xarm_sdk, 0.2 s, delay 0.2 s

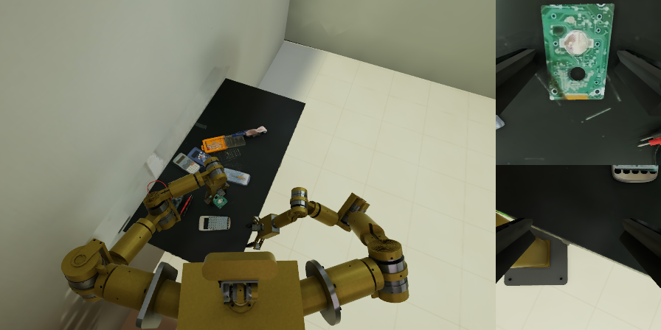R 245 -31 55, 1 50 -86, 100 -2 0, 81. L 464 120 7, 1 1 -100, -69 72 0, 75. Camera -113 -6 1324, 51 -2 -86, -3 -100 1
right.set_servo_cartesian([245.0, -30.9, 55.0, 179.8, -30.3, 89.1])
right.set_gripper_position(754)
left.set_servo_cartesian([463.7, 119.7, 7.1, 179.9, 0.8, -136.4])
left.set_gripper_position(698)

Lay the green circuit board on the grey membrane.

right.set_gripper_position(764)
left.set_servo_cartesian([463.0, 120.1, 4.4, 179.9, 0.8, -136.5])
left.set_gripper_position(567)
